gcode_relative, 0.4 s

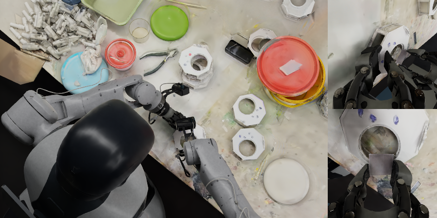R 307 -117 48, 4 13 -99, 83 -55 -4, 40. L 351 -23 45, 18 -69 -70, 7 -70 71, 4. Camera 96 -185 1858, 13 14 -98, 71 -70 0

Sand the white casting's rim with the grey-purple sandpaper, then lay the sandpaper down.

T1 G91 G1 X24.2 Y-4.8 Z-0.5 A1.3 B0.6 C0.0 S33.7
T2 G91 G1 X0.2 Y-0.3 Z-0.1 A0.0 B0.0 C0.0 S7.0
